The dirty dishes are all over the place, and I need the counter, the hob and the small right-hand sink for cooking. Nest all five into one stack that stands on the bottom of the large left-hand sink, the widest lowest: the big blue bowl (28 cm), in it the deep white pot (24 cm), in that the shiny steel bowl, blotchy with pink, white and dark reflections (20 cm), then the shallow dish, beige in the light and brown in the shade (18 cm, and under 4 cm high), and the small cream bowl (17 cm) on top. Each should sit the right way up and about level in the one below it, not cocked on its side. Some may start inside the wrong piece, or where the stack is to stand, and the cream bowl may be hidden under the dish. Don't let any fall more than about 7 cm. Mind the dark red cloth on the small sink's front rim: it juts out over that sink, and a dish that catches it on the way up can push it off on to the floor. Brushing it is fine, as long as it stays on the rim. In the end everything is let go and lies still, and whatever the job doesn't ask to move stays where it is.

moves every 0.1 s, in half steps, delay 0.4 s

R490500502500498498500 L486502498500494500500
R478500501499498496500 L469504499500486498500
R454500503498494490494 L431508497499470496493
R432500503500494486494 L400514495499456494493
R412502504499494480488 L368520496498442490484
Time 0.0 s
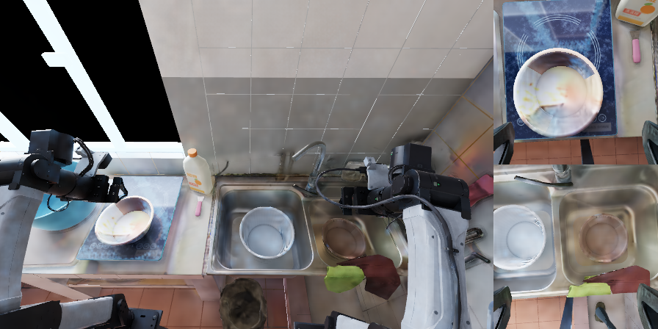C547 R577624327502589546600501494098 L399626338503589545600499494098

R405500503502498475491 L352524499500434488487
R402500505504500471484 L342524500502428486480
R404506507505504467488 L342520502506428487486
R401518513504508463482 L341514504510428488481
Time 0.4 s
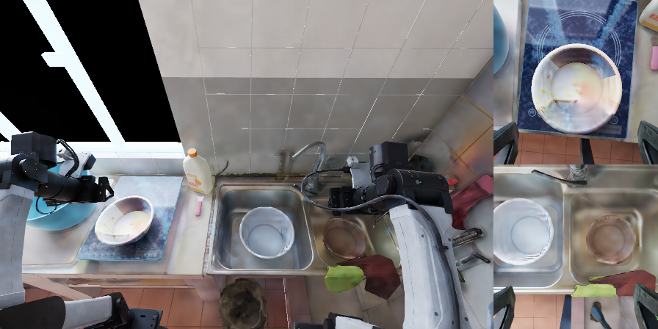C547 R566625328501590544600497503091 L387627337496590544599499513089

R397524516506510459488 L335504507515426492488
R397532516508512458485 L333504508516424496488
R401540515509512456491 L331508506516424496493
R413560513504514459491 L337518505514426498495
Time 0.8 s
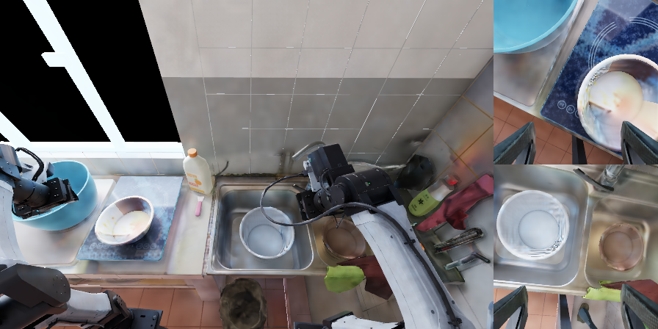C547 R544627329507589544597484517070 L360634334485592536586494551063

R421574512498514460495 L340526502512428500500
R437592512491512467500 L361540503510438500500
R447604510486508474500 L375548505510446502500
R458616506485498484500 L404552505509460505500
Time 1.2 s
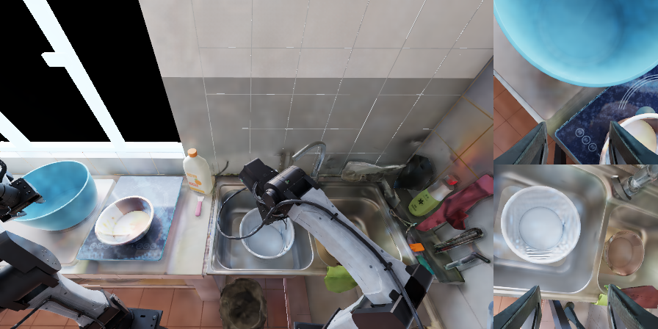C547 R518639331524587543591464522051 L332639334476592532556487582047

R457624509487490494500 L422548508507470507500
R458638506489478506500 L446534506505480507500
R457652507486468512500 L464534504503488504500
R457654511489462518500 L475526498500492502500
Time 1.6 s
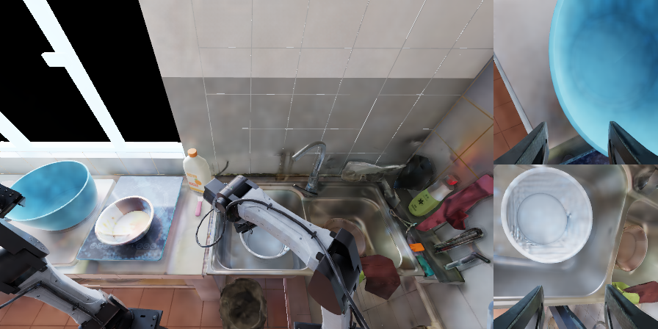C547 R507658334537586534585453525048 L314649334471592526531484594047

R454648519492460524500 L481520495500494502500
R457640523494462525500 L485514494498494502500
R464634528495466523500 L487512492
R470616529497472519500 L489510492
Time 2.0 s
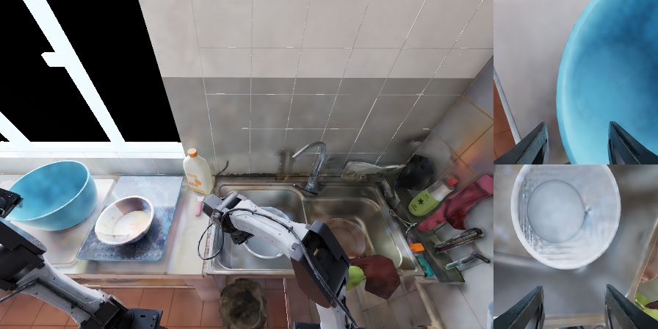C547 R504677333533589531583457535048 L309652336467591527526482595047

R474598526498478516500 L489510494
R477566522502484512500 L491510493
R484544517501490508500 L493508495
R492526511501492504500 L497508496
